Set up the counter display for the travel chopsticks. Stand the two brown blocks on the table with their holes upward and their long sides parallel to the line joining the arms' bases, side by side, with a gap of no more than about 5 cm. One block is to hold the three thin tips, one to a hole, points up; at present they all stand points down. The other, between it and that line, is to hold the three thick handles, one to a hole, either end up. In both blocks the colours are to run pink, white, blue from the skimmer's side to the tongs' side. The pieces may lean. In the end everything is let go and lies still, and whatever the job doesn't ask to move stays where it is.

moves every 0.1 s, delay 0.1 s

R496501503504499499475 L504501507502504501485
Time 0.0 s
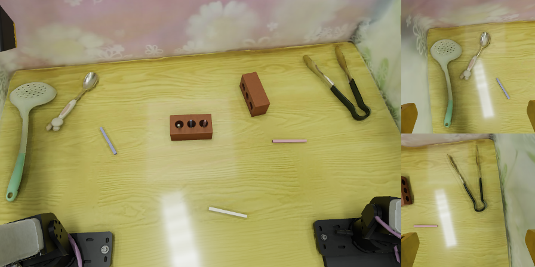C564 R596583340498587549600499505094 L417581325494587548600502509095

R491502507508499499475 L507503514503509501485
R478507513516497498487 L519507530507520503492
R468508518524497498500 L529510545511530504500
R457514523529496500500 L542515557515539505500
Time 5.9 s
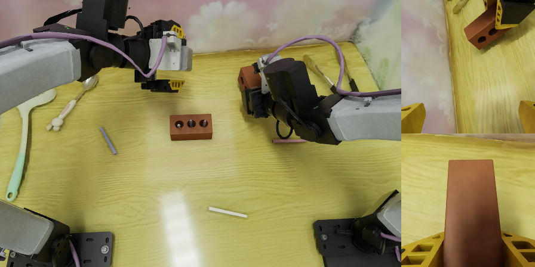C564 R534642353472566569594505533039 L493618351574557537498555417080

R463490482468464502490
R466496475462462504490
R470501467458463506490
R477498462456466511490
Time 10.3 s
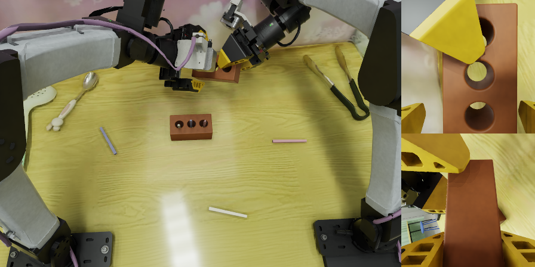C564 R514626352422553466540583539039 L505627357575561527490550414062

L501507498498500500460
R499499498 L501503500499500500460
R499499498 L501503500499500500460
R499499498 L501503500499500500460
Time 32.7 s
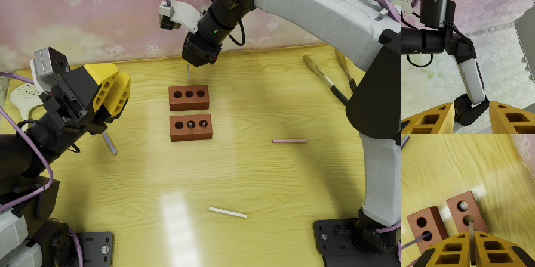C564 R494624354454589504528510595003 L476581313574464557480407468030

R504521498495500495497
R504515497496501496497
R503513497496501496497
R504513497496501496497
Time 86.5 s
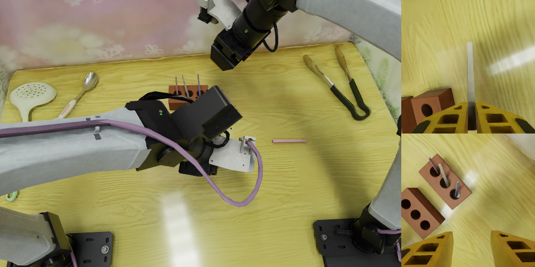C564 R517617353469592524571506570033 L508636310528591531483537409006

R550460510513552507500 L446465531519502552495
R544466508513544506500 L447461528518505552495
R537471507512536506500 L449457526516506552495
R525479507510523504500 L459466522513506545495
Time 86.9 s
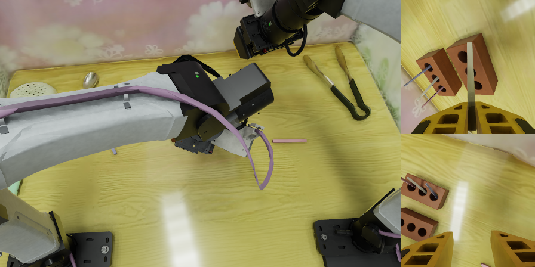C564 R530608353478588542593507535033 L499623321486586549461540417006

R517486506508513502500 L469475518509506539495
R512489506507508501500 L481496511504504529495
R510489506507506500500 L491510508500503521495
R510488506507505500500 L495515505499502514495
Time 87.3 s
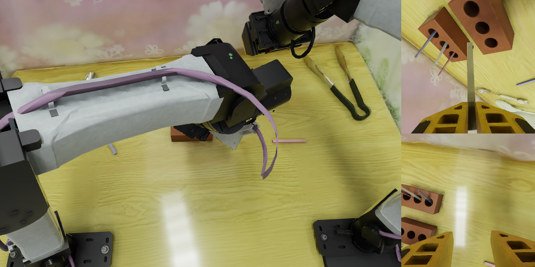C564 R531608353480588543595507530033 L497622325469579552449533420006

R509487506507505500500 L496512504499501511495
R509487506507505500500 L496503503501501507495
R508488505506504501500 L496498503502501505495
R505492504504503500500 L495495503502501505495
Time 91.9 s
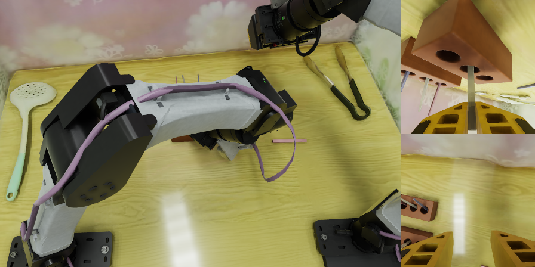C564 R534605355482585549596505526033 L498639327453575547443515419006

L500505501
L499503501
L499502501
L499502501
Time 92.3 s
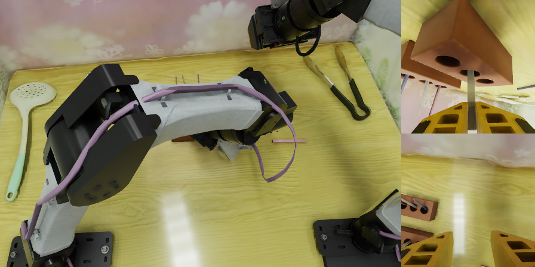C564 R534605355482585549596505526033 L498639327453575547443515419006

L499502501
L499502501
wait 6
L500500500500500500521
L500500500500500500521
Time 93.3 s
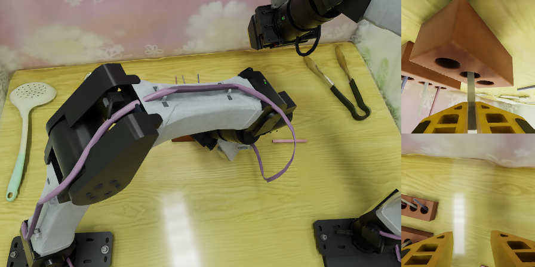C564 R534605355482585549596505526033 L498640328452575547443514419010

L500500500500500500516
hold
hold
hold
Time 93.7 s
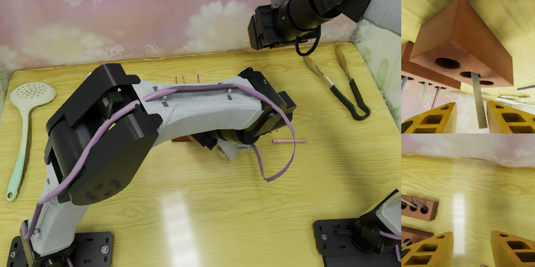C564 R534605355482585549596505526033 L498640328452575547443514419025

L500495500500500499500
L500491500501499498500
L499479499503498493500
L498468498505498489500
L492455495506492480500
L487448491506487473500
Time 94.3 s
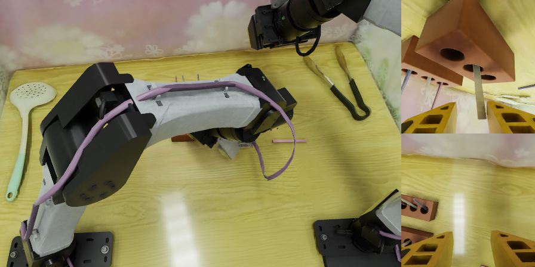C564 R534605355482585549596505526033 L498634328456576549445520419025

L479452487504479466507
L475460483502473462507
L474469482500470461500
L476474483499469460500
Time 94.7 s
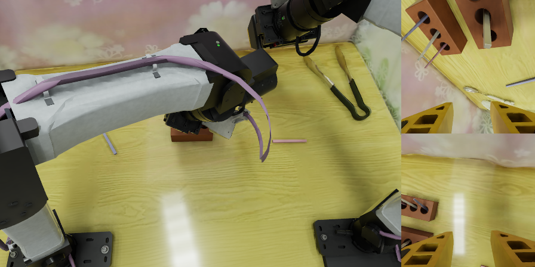C564 R534605355482585549596505526033 L488619325472585545474538411032

L479478486498468460500
L481480489498467460500
R495500496501498501500 L485481494498467461500
R489500492502497501500 L487482497498466461500
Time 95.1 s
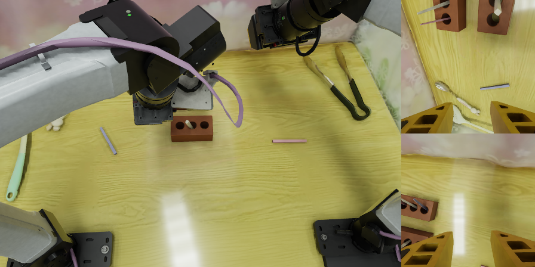C564 R534605355482585549596505526033 L477612323488592539519540410032

R475500481503493502500 L489483501498466462500
R463501472505491502500 L490483505498466462500
R454501462507489503500 L490482511498466463500
R450499458509488504500 L490481515499466463500
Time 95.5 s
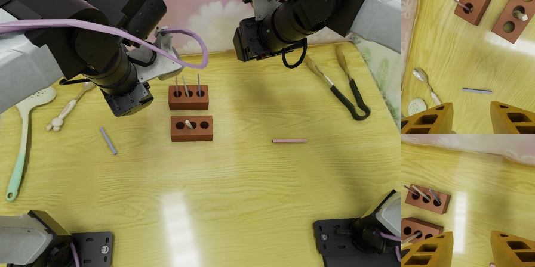C564 R520608344475585547592506539033 L466607326504593536566524429032

R448498458510489505500 L488480521499465464500
R448499460510490506500 L487479525500465464500
R447503463510492506500 L487478527501468467500
R447507466509493506500 L488476529503472470500
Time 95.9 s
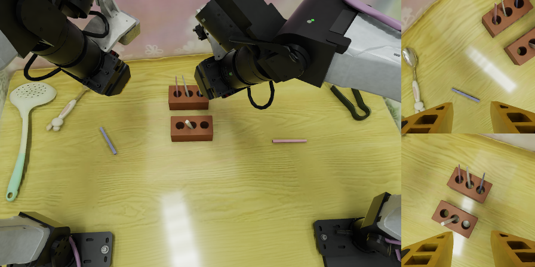C564 R503609329464581547584506553033 L458606331513592536590504457032

R444515470508495506500 L494477524505481478500
R442523474507497505500 L497482520505488485500
R441530480507500504500 L504487513505495490500
R439530484507501505500 L507489509505498492500
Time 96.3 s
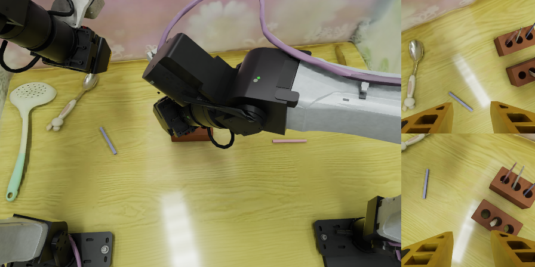C564 R485617316458578546578506562033 L453603336518590540596492474032

R438530493507504506500 L509488507505500493500
R439530499507505507500 L509488507506500494500
R443536506507507507500 L508489507506500494500
R448542509507508506500 L508489507506501494500
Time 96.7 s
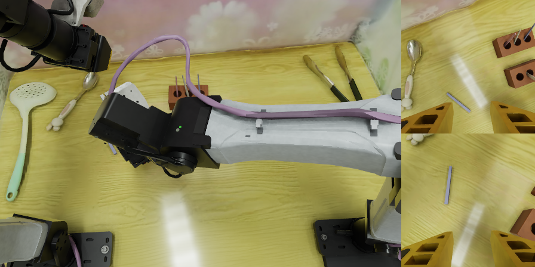C564 R466631312457576549578505562033 L453603336519590540596490475032

R458542512506508504500 L507490506505501495500
R465538513505508504500 L505492503504501497500
R477524511505506503500 L502493501503500498500
R486513509504504503500 L501495500
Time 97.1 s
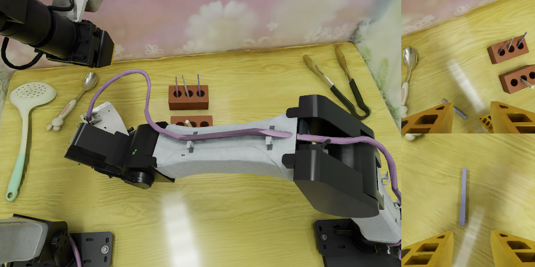C564 R454647314460575552581503558033 L455601338523587543596487474032

R493502506504503502500 L500496499
R495497505504503502500
R496497505504502502500
R499500504503502501500
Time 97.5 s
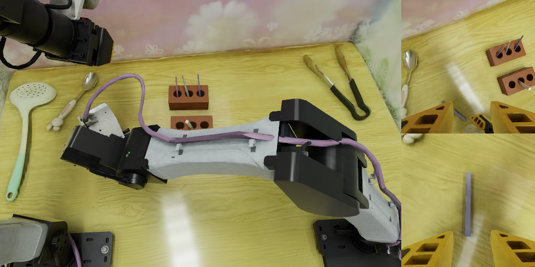C564 R453647315459574553582504557033 L455600338524586544596487474032

R500503503503502500500
R501503503503502500500
R500503502
R500502501
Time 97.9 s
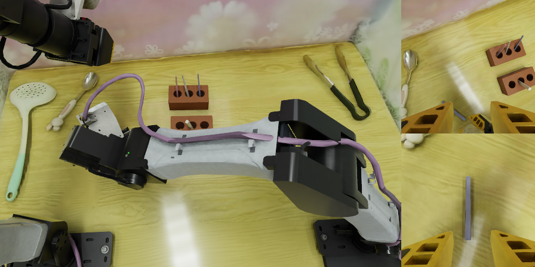C564 R452647316459573555583504556033 L455600338524586544596487474032

R501502500
R501502500
R501502500
R502502500
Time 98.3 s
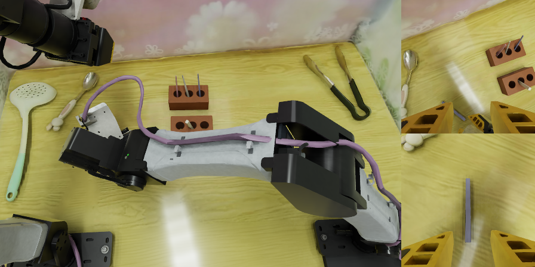C564 R452647316459572556583503556033 L455600338524586544596487474032

R502502500
R502502499
R502502500
R501502500
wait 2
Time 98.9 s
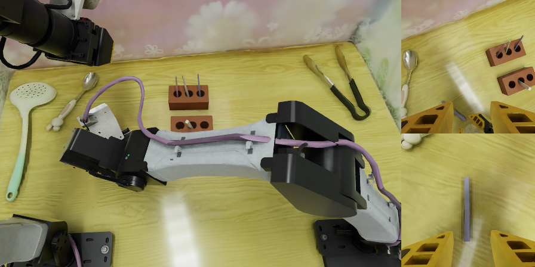C564 R453647316460572556583503556033 L455600337524587544596487474032

hold
R499503500
R497505501
R494513502499500499500
R491518503499500498500
R490518503
R491514502500500499500
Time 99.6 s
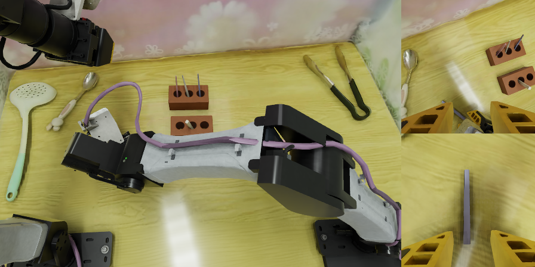C564 R452655316462574556583500556033 L455600337524587544596487474032

R493508501
R492503502500500501500
R496503502
R497503501
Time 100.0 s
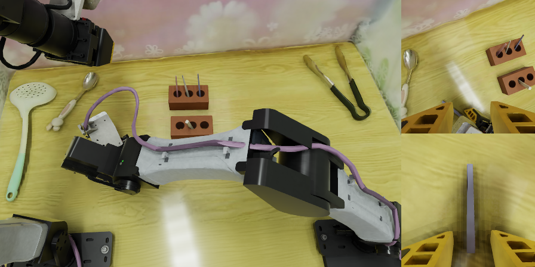C564 R450657316462574556583500556033 L455600338523587544596487474032

R498503500
R498503500
R498503500
R498503500
R499503500
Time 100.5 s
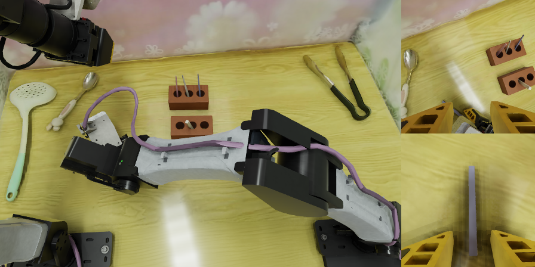C564 R450657316462573556583501555033 L455600338523587544596487474032

R501503500
R502503499499499498467
R502503498499499498467
R502503498499499498487
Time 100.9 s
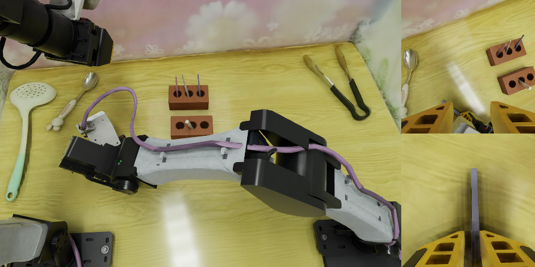C564 R449657316462573556583501555006 L455600338523587544596487474032

R502503498499499498495
R502503499499499498495
R502503498499499498495
R502498498499499500495
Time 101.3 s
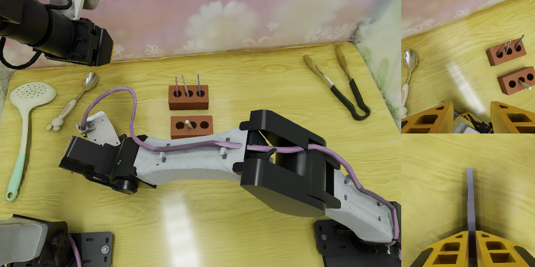C564 R449657316462573556583501555006 L455600338523587544596487474032

R502493499
R503479496498499503495
R505466494498499505495
R514452483490499508495
R521439473483499511495
R530429465474501514495
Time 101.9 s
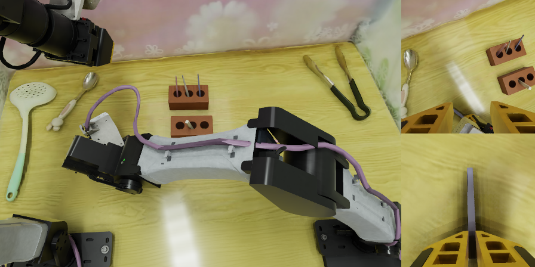C564 R455654312463579549582503557006 L455600338523587544596487474032

R536424461467504517495
R546430465461509516495
R554440471458512513495
R557452481456516510495
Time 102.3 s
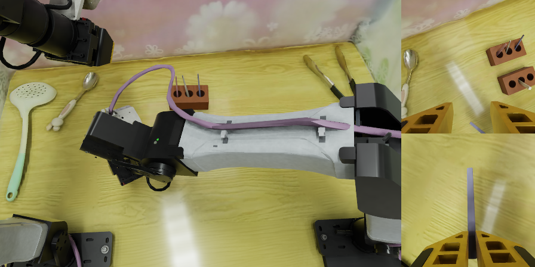C564 R469636302456587522584531545006 L455600338523587544596487474032

R557459486456519508495
R552462494457522507495
R547463499458523507495
R541463507460525508495
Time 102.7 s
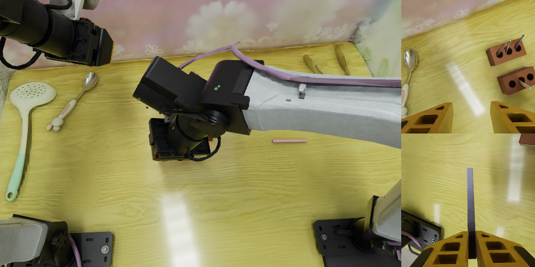C564 R487628303456590495589544507006 L455600338523587544596487474032

R539464512462526508495
R535464519463528509495
R533463523465528509495
R530466527468527509495
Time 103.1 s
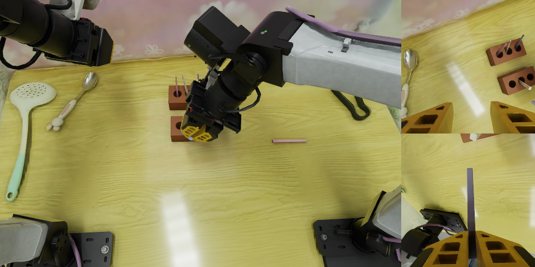C564 R500623312449583477583541462006 L455600338523587544596487474032

R525468529471526509495
R514482526478519507495
R506499522483513504495
R499516513488506500495
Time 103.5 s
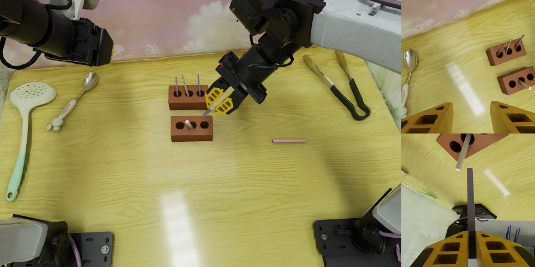C564 R508620323439574471568530433006 L455600338523587544596487474032

R496522507491502498495
R494515505495501499495
R494508505497501500495
R495497505
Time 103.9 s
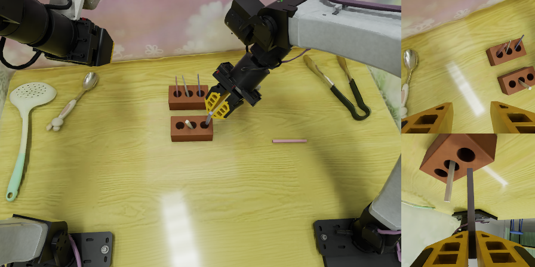C564 R508631323444574463569517429006 L455600338523587544596487474032

R495491504502500504495
R496488503502500504495
R496488503502500504495
R496488503502500504495
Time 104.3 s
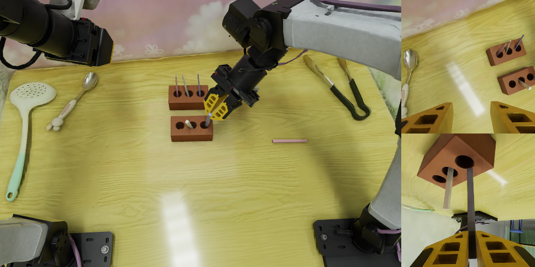C564 R508631324444574463569517429006 L455600338523587544596487474032

R496489502502501504495
R497490502502501503495
R498491502502500503495
R499492502502500502495
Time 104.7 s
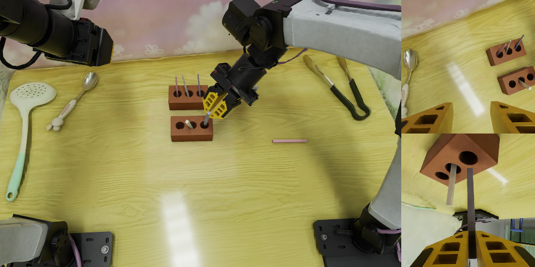C564 R507631324443573463568517429006 L455600338523587544596487474032

R499492502503500502495
R499494502
R500495501
R500497501
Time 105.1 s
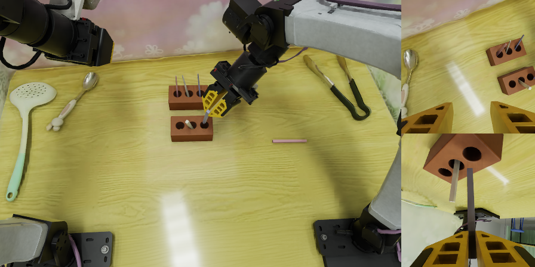C564 R507629324442573464568520430006 L455600338523587544596487474032

hold
hold
R501502500
R501502500
hold
R501502500
hold
R501502500
R501502500
R501502500
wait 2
R501505500499500499495
R502508499498501498495
R501511500497500498495
R501514500496500497495
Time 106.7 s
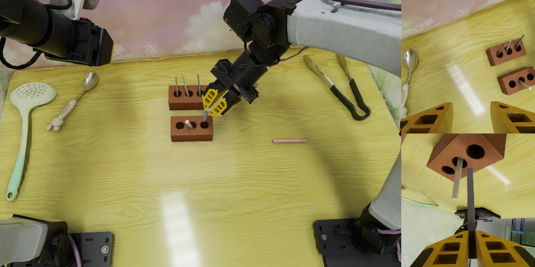C564 R507629325441573465568520430006 L455600338523587544596487474032

R500513500497500497495
R500512500497500497495
R500510500497500498495
R500509500497500498495
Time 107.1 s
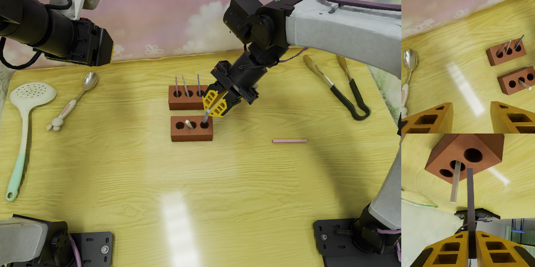C564 R507629325442573464568520429006 L455600338523587544596487474032

R500509500497500498495
R500509500497500498495
R500507500
R500503500
hold
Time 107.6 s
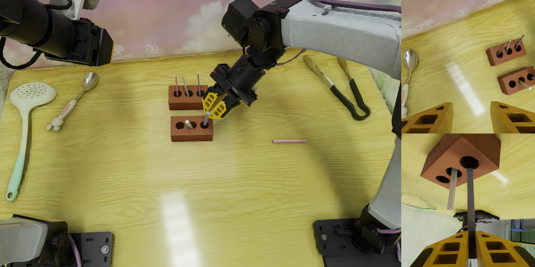C564 R507632325443573463568516429006 L455600338523587544596487474032

hold
hold
hold
hold
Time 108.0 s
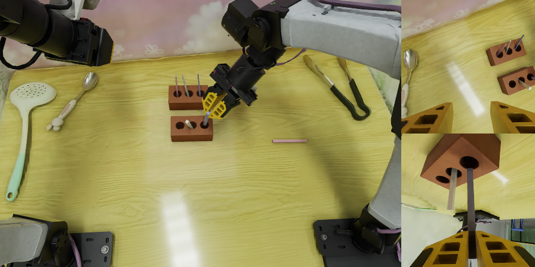C564 R507632325443573463568516429006 L455600338523587544596487474032

hold
R499502501
R498505502499500499495
R498508502
R498510502498500498495
R499509501
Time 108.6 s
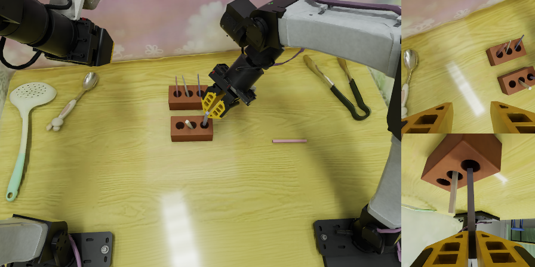C564 R507634325444573462568515429006 L455600338523587544596487474032

R499509502
R499509502499500499495
R499509502499500499495
R498510503498500499495
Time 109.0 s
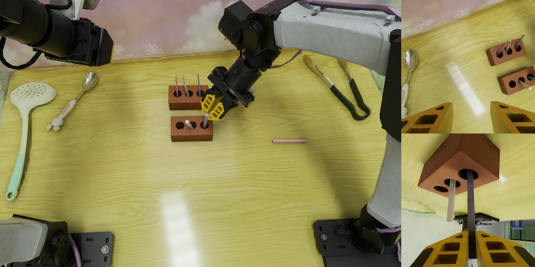C564 R507636325445573460569512428006 L455600338523587544596487474032

R498509503
R498508503499500499495
R499508502
R498508503499500499495
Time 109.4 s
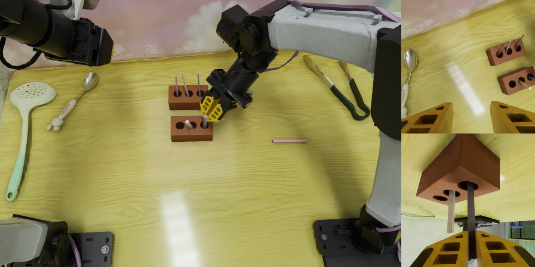C564 R506639326446573459569510428006 L455600338523587544596487474032

R499509502
R499509503499500499495
R499508502
R499506502
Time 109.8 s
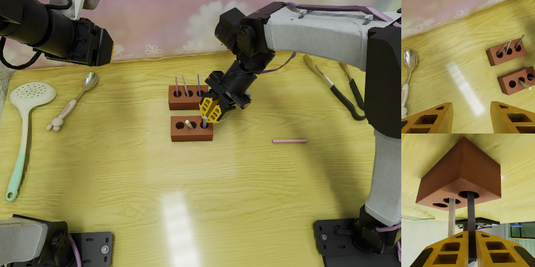C564 R506641326447573458569508428006 L455600338523587544596487474032

R499503501
R499502501
R499502501
R499502501
R499502501
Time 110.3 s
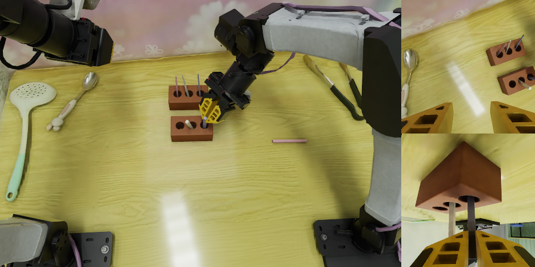C564 R506642327447573458569508428006 L455600338523587544596487474032

hold
hold
hold
hold
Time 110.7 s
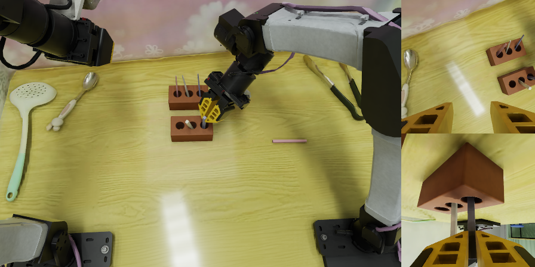C564 R506642327447573458569509428006 L455600338523587544596487474032

hold
R501501499499500499521
R501501499499500499521
R501500499499500499515
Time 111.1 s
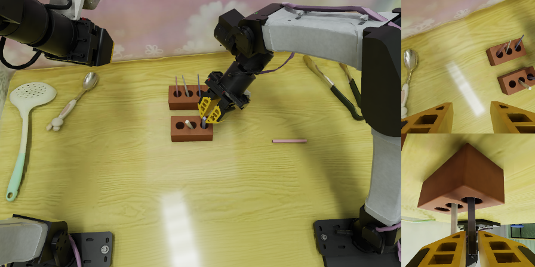C564 R506642327447573458569508428025 L455600338523587544596487474032

hold
hold
hold
R500494500501500500500 L507501501501503500500
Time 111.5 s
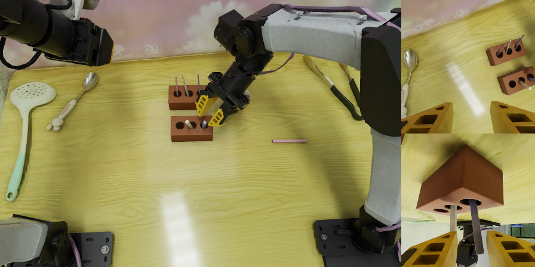C564 R506642327447573457569508428025 L455600338523587544596487474032

R500490500502500501500 L514501501503507500500
R501478502506500504500 L533504502507515499500
R503466503510499506500 L550506502510522498500
R512451509519497508500 L567511498512529497500
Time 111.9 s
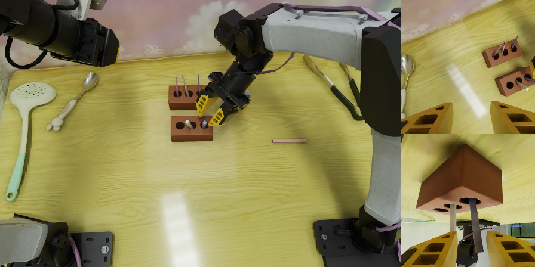C564 R506640327447574459569509428025 L462601338528585545593489464032

R521440514527495508500 L575511497514532495500
R536438520535492506534 L578513496514534494500
R546442522539490503534 L578515495514533494500
R555448521541488499518 L578518494513532494500
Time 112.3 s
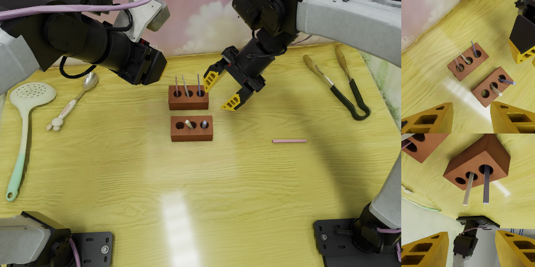C564 R514622334442578479570535437059 L485606336545580541575491435032

R559452519541487495500 L578519491512531494500
R564456513541486490500 L577521490511530494500
R568459509541485487500 L575523489511529494500
R572463504539484482500 L573528487510528494500
